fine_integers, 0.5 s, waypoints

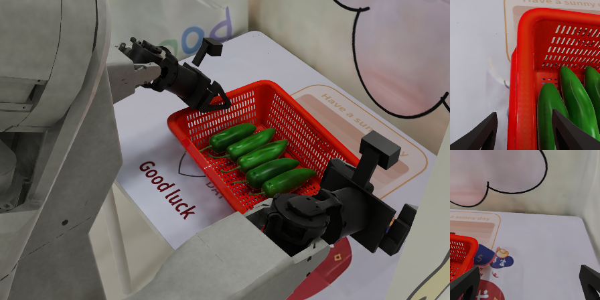R 439 -257 269, 92 -2 -38, -1 -100 2, 89. L 538 216 96, 71 -24 -66, -17 -97 17, 50. Base. Head 0 61. Camera -76 -506 870, 47 54 -70, 75 -66 0
43930,-25674,26903,25891,41,17317,8885,53774,21621,9581,26762,-1348,11602,4953,0,0,0,0,10724

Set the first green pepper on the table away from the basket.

43935,-25673,26911,25878,41,17336,8885,50092,21600,19557,27068,-2246,14078,5629,-5,0,-1,0,10722
